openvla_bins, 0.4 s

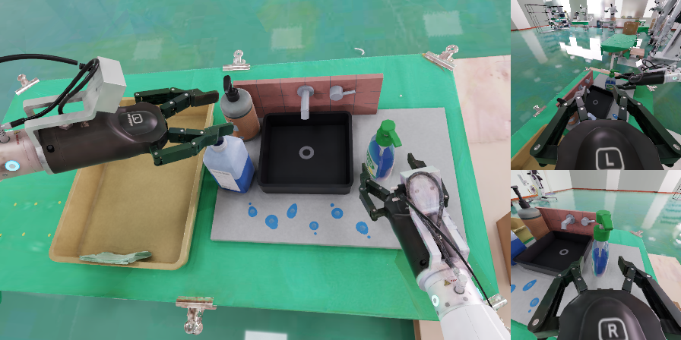R 240 -13 652, -5 -67 74, 97 -21 -12, 77. L -52 -85 529, 92 -24 32, 37 79 -48, 61. Camera 700, -19 -44 -88

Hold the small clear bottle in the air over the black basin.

126 111 146 128 128 128 191 128 128 128 128 128 128 159
